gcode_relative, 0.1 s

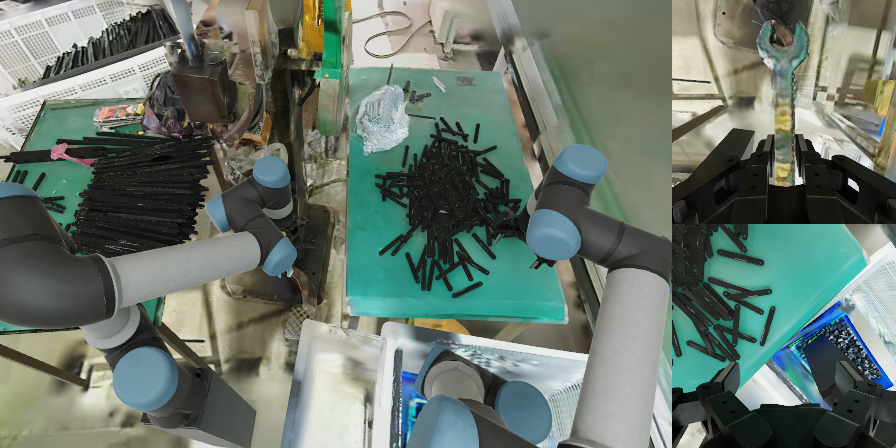R 318 -386 313, -3 -1 -100, -66 -75 2, 85. L 403 168 141, 0 1 -100, 15 -99 -1, 19. Camera -148 -15 1101, 54 4 -84, 9 -100 1

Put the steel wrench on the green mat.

T2 G91 G1 X-6.7 Y27.2 Z1.6 A0.0 B0.0 C1.9 S0.0
